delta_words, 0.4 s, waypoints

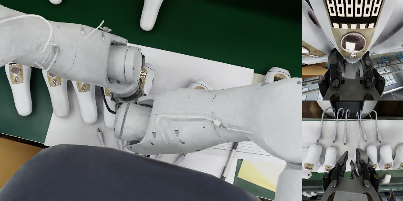R -30 891 44, -5 100 -6, -98 -4 21, 24. L -43 928 126, 14 95 -27, 98 -17 -12, 54. Camera 974, 0 99 16, 100 0 0

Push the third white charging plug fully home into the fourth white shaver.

R right 63 down 5 near 14 tipaway 7 cw 6 tipleft 1 open 1 L left 2 down 9 near 13 tipaway 7 cw 1 tipleft 6 close 14
